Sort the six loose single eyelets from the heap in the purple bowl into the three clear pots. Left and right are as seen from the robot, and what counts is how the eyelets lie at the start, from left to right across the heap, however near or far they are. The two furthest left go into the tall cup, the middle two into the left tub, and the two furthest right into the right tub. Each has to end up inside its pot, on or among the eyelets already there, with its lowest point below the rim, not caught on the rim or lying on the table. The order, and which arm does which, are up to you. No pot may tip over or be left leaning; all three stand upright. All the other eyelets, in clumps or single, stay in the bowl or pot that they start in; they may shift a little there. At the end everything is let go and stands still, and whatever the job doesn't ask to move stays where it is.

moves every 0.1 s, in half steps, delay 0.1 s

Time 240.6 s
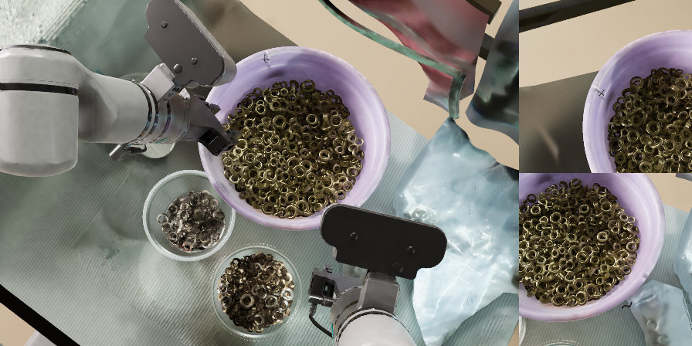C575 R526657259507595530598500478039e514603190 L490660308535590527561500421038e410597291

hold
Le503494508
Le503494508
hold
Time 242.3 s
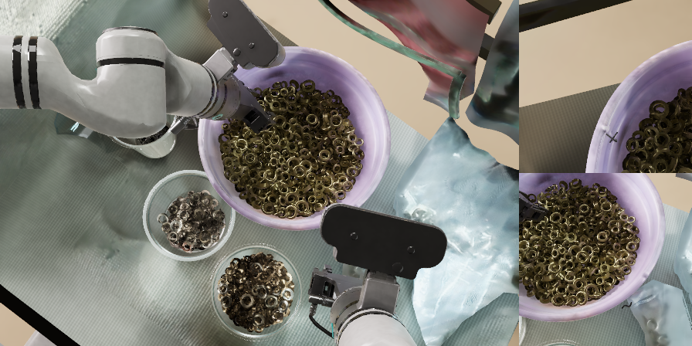C575 R526657259506595530598500478039e514603190 L502679322534590527561500421038e424588293

L508514497
L506506498
L502504499e510488501
L500504500499500503461e511488502
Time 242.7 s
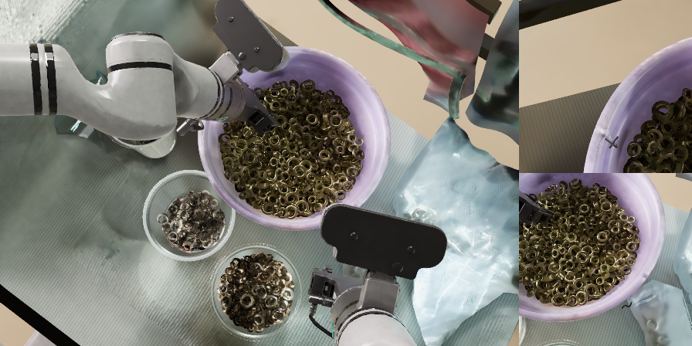C575 R526657259506595530598500478039e514603190 L504681321535590527561500420038e427587290

L498506501499500503461
L500506500498500501475
L501502497499500498485
L498486497499498498485
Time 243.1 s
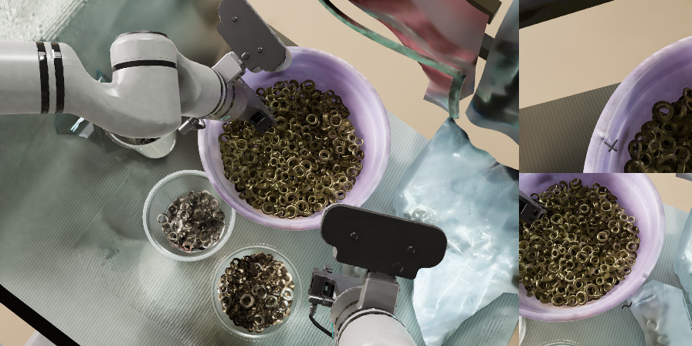C575 R526657259506595530598500478039e514603190 L504681321535590526560500420015e428585291

L496474500498498501485
L488448508499500506490
L481430503497502509490
L469428503493504512490
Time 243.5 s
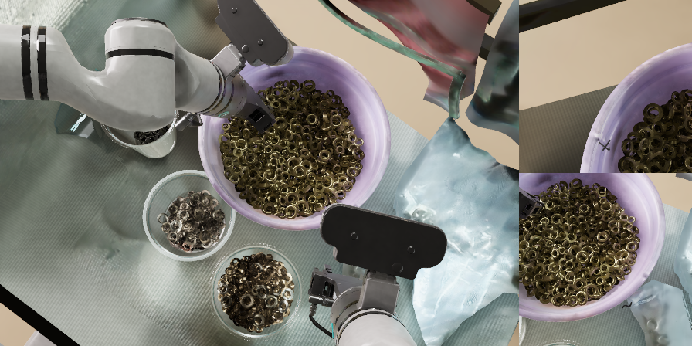C575 R526657259506595530598500478039e514603190 L503674320533591524560500420015e425584295

L457432504493506514490e483456551
L463448502493504514490e492456539
L473462506493504512490
L487480501496502505490
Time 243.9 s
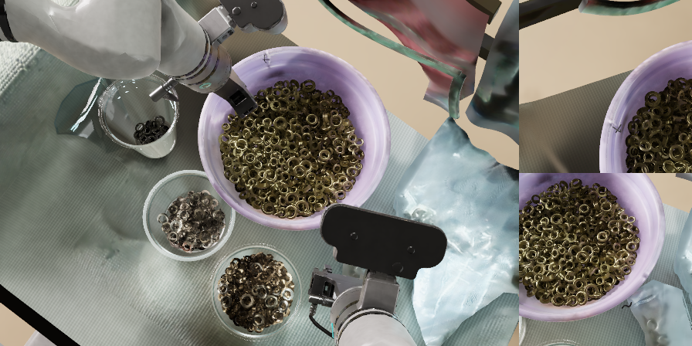C575 R526657259506595530598500478039e514603190 L496662319525595518556501417015e423577303

L497492502
hold
hold
hold
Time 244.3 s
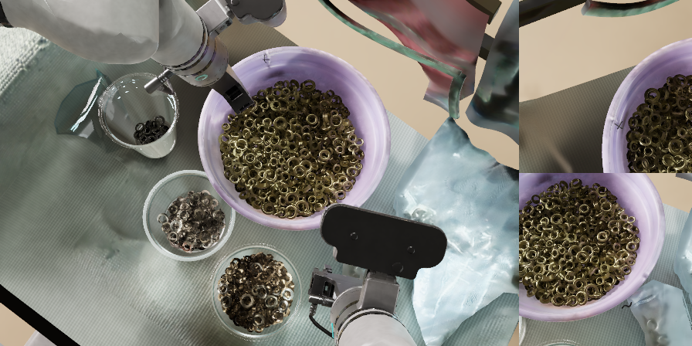C575 R526657259506595530598500478039e514603190 L495660319524596517555501417015e423575304

L482498497497502507490
L466498496493506512490
L446494494493506514490
L434492493493504514490
L439494494493504512490
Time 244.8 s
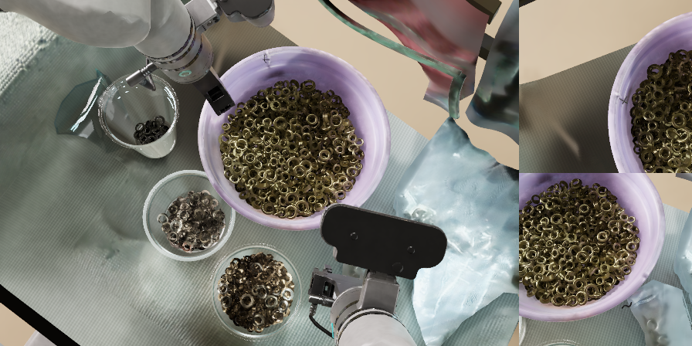C575 R526657259506595530598500478039e514603190 L487659317517598512552501414015e421574306

L438496497493504512490
L431496492493506512490
L429496493493504512490
L429508493491504513490
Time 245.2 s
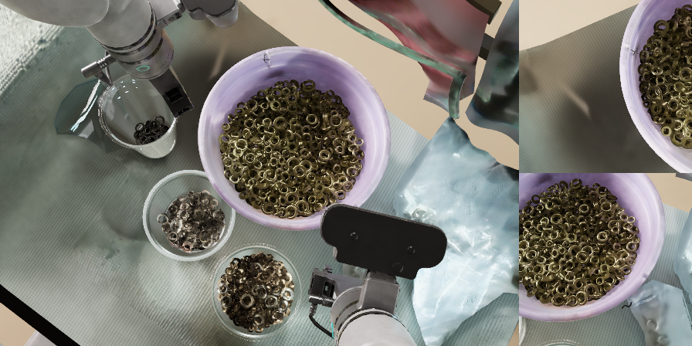C575 R526657259506595530598500478039e514603190 L474658315509599506548501412015e414574310

L428518491491506515490
L452516495495504510490
L477536498498502504490
L486560497498502504490
